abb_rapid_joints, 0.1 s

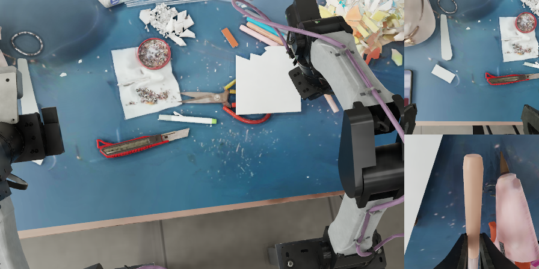R joints 2 114 78 -60 19 -14, 340 -271 61, -8 -32 -94, 30 -91 28, 9. L joints 12 75 91 -79 6 11, 277 269 308, 46 -2 -89, -2 -100 1, 90. Camera 61 23 1056, 21 -3 -98, -14 -99 0
T_ROB_R: MoveAbsJ [2.2,113.5,78.4,-60.3,18.6,-13.7], vmax, fine, tool0;
T_ROB_R: g_MoveTo 9.1;
T_ROB_L: MoveAbsJ [11.7,75.2,91.2,-79.4,6.3,11.4], vmax, fine, tool0;
T_ROB_L: g_MoveTo 89.6;

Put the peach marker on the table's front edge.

T_ROB_R: MoveAbsJ [2.7,111.9,79.4,-62.2,18.1,-12.7], vmax, fine, tool0;
T_ROB_R: g_MoveTo 0.0;
